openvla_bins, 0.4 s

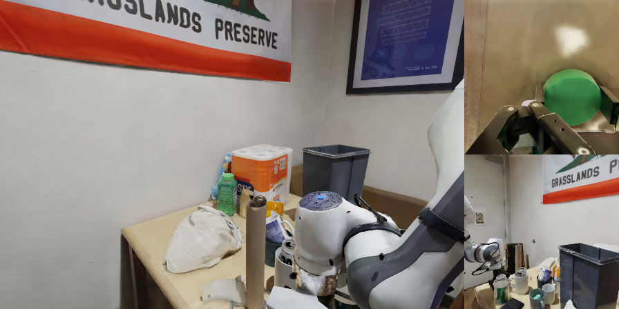R 176 406 498, 6 95 30, -80 -13 58, 60. Camera 511, 1 -98 -21

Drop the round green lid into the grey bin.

127 79 116 128 128 128 58
